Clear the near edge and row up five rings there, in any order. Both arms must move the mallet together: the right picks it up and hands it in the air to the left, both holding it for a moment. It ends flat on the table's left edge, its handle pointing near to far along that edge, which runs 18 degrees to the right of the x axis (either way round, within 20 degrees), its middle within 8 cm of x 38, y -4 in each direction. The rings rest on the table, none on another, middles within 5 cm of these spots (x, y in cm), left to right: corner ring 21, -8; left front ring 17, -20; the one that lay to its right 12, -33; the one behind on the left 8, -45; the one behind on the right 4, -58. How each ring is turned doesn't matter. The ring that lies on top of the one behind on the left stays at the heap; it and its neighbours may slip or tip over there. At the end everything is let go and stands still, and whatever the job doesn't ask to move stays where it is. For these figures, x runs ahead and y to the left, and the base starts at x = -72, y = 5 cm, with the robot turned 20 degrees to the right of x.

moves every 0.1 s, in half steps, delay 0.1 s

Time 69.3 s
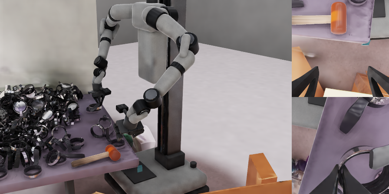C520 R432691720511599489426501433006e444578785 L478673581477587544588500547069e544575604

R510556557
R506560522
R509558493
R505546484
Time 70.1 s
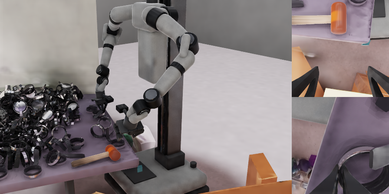C520 R434708735511599490425502434006e448585785 L478673581477587544588500547069e544575604

R500500496500498500525
R501502494498498499519
R502502497
R502502497
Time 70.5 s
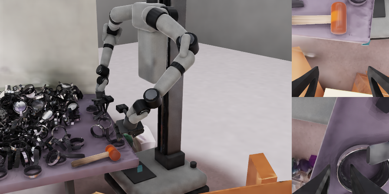C520 R434708735511599490425502433029e448585785 L478673581477587544588500547069e544575604

R502502497
hold
R498482499
R497462501
R503442511501500503531
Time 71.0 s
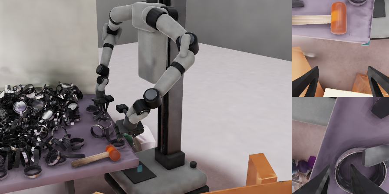C520 R435707733512599489426501433029e448585786 L478673581477587544588500547069e544575604

R503434530503502502531
R524422549502502501518
R536414565
R544418575
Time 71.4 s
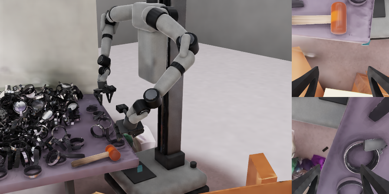C520 R438693735512598487426501432059e445570789 L478673581477587544588500547069e544575604

R536424568
R521444547
R514462532
R506482513
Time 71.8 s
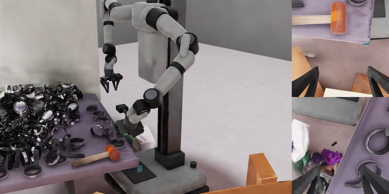C520 R447678749512599490426502433059e444549789 L478673581477587544588500547069e544575604

R503494499
hold
hold
hold
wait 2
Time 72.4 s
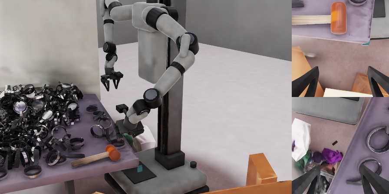C520 R447676750512599490426502433059e444546789 L478673581477587544588500547069e544575604

hold
hold
hold
hold
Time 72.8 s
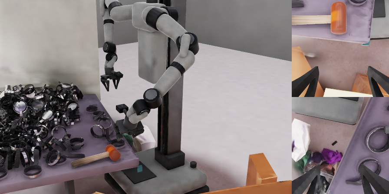C520 R447675750511599490426502433059e444546789 L478673581477587544588500547069e544575604

hold
hold
hold
hold
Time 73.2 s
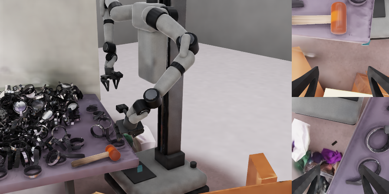C520 R447675750511599490426502433059e444546789 L478673581477587544588500547069e544575604

done
